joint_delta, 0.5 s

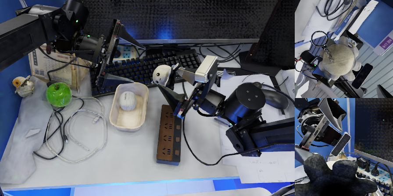R joints 23 84 21 75 -31 7, 314 -81 212, 59 80 15, 81 -59 -5, 75. L joints -20 110 99 -54 66 -60, 344 7 239, -18 -92 -35, 51 -39 77, 87. Camera -39 4 602, 60 -4 -80, -7 -100 0

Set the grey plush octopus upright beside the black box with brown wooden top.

R500499501500501500460 L468489456593486433500
